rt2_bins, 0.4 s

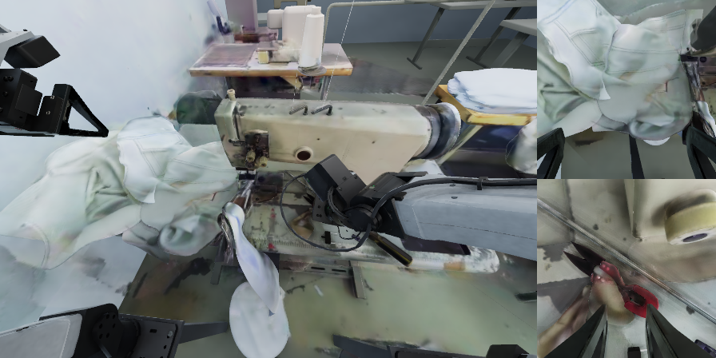R 304 -119 51, 50 -4 -86, -13 -99 -3, 33. L 271 354 322, 49 -1 -87, 0 -100 1, 98. Camera 61 5 476, 62 9 -78, 9 -100 -5

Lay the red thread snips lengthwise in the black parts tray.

0 124 121 128 124 136 182 166 128 128 128 128 128 128 0
